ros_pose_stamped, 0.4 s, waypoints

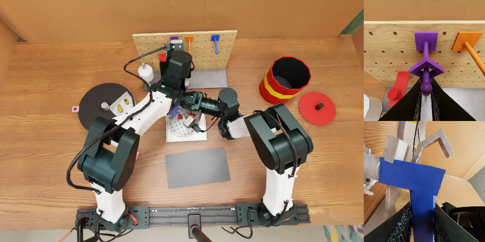R 398 39 117, 34 94 -7, -20 15 97, 28. L 540 44 164, 90 1 -43, 1 -100 0, 14. Camera 68 26 801, 34 0 -94, -3 -100 -1
right_pose: {position: {x: 0.3979, y: 0.0388, z: 0.1166}, orientation: {x: 0.040, y: 0.731, z: 0.652, w: 0.196}}
right_gripper: {position: 0.0280}
left_pose: {position: {x: 0.5397, y: 0.0443, z: 0.1639}, orientation: {x: -0.845, y: -0.007, z: -0.535, w: 0.003}}
left_gripper: {position: 0.0135}

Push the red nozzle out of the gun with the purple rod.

right_gripper: {position: 0.0000}
left_pose: {position: {x: 0.5483, y: 0.0448, z: 0.1572}, orientation: {x: -0.845, y: -0.003, z: -0.534, w: 0.002}}
left_gripper: {position: 0.0000}
